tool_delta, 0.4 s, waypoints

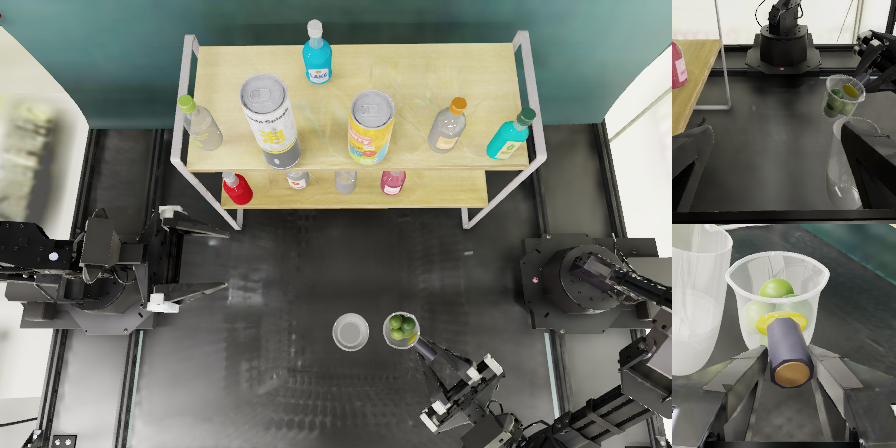R 148 755 -20, -63 13 77, 72 -29 64, 20. L -182 604 118, 100 5 0, 1 -1 -100, 68. Camera 894, -2 96 27, 100 2 0

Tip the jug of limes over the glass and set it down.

R444483490500499524480 L500500500500500500500
